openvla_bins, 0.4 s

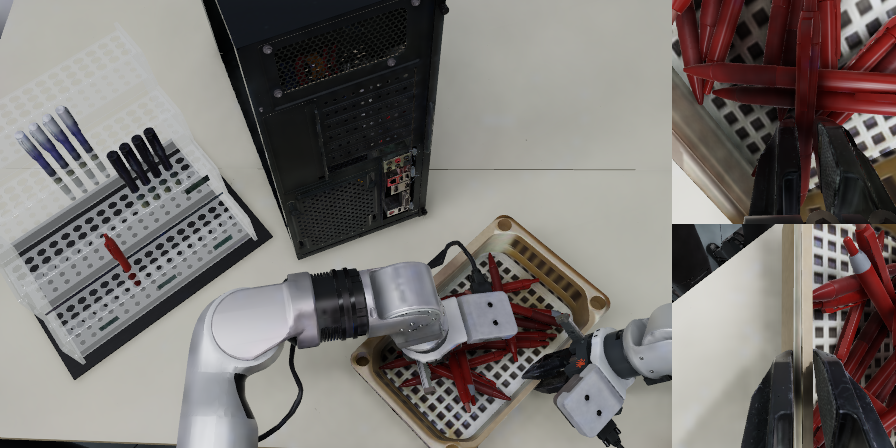R 228 178 783, -59 39 71, -63 -77 -10, 9. L 119 149 802, 26 38 89, 19 88 -43, 9. Camera 868, -7 -45 -89

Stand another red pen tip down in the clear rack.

127 128 128 128 127 128 0 124 116 105 128 128 128 0
